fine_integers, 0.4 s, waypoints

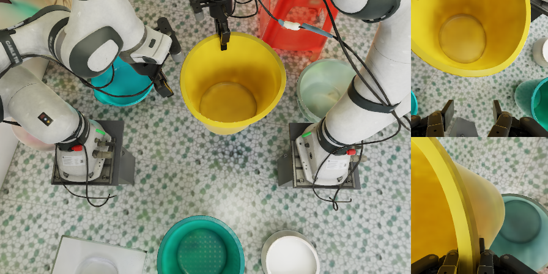R 321 -65 552, -42 -10 -90, 88 21 -43, 21. L 93 106 693, -8 -27 -96, -90 -39 18, 58. Camera -274 -15 1457, 27 1 -96, 1 -100 0
32119,-6460,55181,-17474,-22165,5036,2112,9264,10550,69277,24125,-15527,1115,5789

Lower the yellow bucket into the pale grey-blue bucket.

44479,-9549,54246,-14745,-24370,5625,3,-518,2140,61202,21831,-18626,-726,5823
